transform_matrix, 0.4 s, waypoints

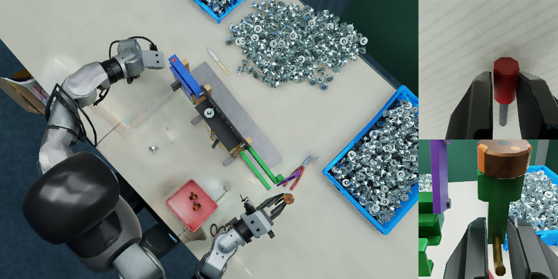R 321 -261 193, 99 -13 -4, -13 -99 -1, 10. L 290 292 14, -10 7 -99, -56 -83 0, 13. Camera 201 -133 1013, 11 12 -99, 72 -69 0
right matrix: 0.038 -0.126 0.991 0.321 -0.017 -0.992 -0.126 -0.261 0.999 -0.013 -0.040 0.193; gripper: 0.010
left matrix: 0.823 -0.559 -0.103 0.290 -0.555 -0.829 0.069 0.292 -0.124 0.000 -0.992 0.014; gripper: 0.013

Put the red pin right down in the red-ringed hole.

right matrix: 0.140 -0.115 0.983 0.315 -0.029 -0.993 -0.112 -0.259 0.990 -0.013 -0.143 0.163; gripper: 0.000
left matrix: 0.822 -0.558 -0.108 0.289 -0.555 -0.830 0.066 0.291 -0.127 0.006 -0.992 0.025; gripper: 0.000
